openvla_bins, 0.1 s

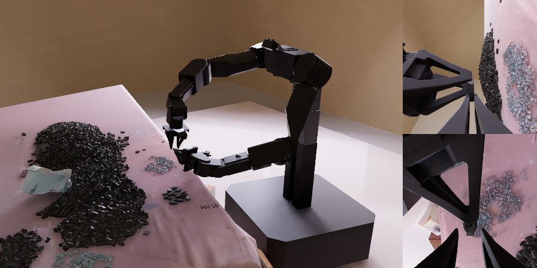R -118 54 1869, -10 92 38, -92 7 -40, 29. L -105 76 1847, -70 -35 62, -11 92 39, 6. Camera 791, 0 -94 -34

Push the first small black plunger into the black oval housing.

127 128 127 114 131 123 76 128 128 128 128 128 128 0
